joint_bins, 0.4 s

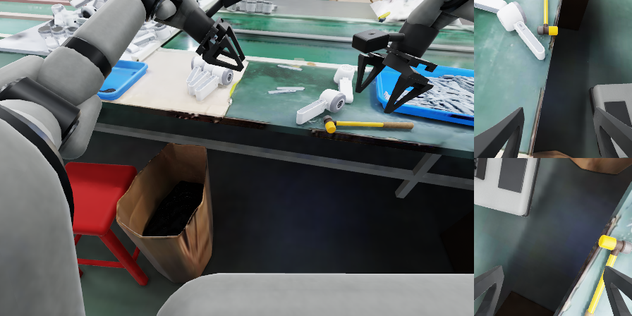R joints -57 65 -34 -107 8 16 -99, 492 -222 160, -14 27 -95, 97 24 -7, 89. L joints -56 28 -23 -80 12 29 -93, 602 58 187, -11 -76 -64, -99 7 8, 60. Torso joints 440. Base. Camera 64 60 419, 70 0 -72, 0 -100 0

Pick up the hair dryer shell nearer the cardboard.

128 128 128 128 128 128 128 253 128 128 128 128 128 128 128 171 128 143 121 130
